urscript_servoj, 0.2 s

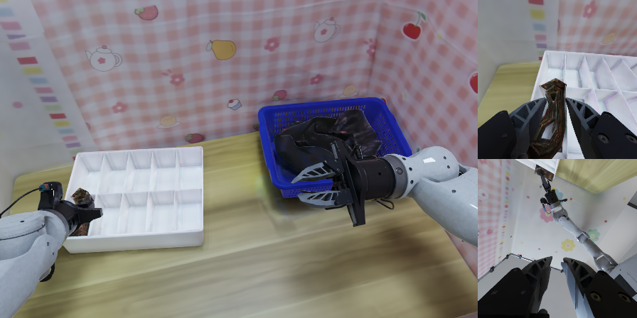R joints -54 -30 42 -80 -106 35 -79, 404 -148 300, 0 98 18, -94 7 -34, 21. L joints 20 -35 1 -80 -95 20 18, 619 267 91, 73 -14 -67, -16 -99 4, 32. Camera 96 47 800, 61 -17 -78, -27 -96 0
servoj([-0.9440, -0.5316, 0.7305, -1.3916, -1.8426, 0.6109, -1.3764]) # right
rq_move(187) # right
servoj([0.3528, -0.6172, 0.0128, -1.4027, -1.6522, 0.3447, 0.3189]) # left
rq_move(152) # left

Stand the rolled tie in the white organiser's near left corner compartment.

rq_move(189) # right
servoj([0.3566, -0.6184, 0.0141, -1.4006, -1.6505, 0.3421, 0.3173]) # left
rq_move(173) # left
